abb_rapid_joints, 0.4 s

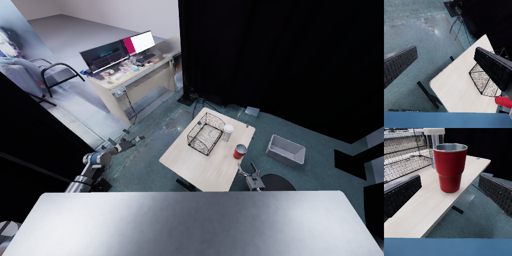R joints 97 -76 -101 -25 1 -42 15, 458 -392 102, 95 6 -31, 6 -100 0, 92. L joints -82 -83 95 -98 -22 43 -27, 571 380 251, 71 -26 -65, 22 -79 56, 92. Torso joints 193. Base. Camera 53 -2 1044, 62 0 -78, -1 -100 -1
T_ROB_R: MoveAbsJ [97.2,-76.1,-100.5,-24.7,0.7,-41.6,15.3], vmax, fine, tool0;
T_ROB_R: g_MoveTo 92.2;
T_ROB_L: MoveAbsJ [-82.3,-82.9,95.2,-98.3,-22.3,42.6,-26.9], vmax, fine, tool0;
T_ROB_L: g_MoveTo 92.2;
Set_torso [193.0];
Set_base [0.0,0.0,0.0];

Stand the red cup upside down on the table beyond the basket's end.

T_ROB_R: MoveAbsJ [108.3,-78.5,-101.5,-2.0,0.2,-57.7,14.6], vmax, fine, tool0;
T_ROB_L: MoveAbsJ [-84.1,-79.9,92.4,-98.0,-33.7,46.5,-30.4], vmax, fine, tool0;
Set_torso [178.2];
Set_base [-0.1,-0.1,0.0];
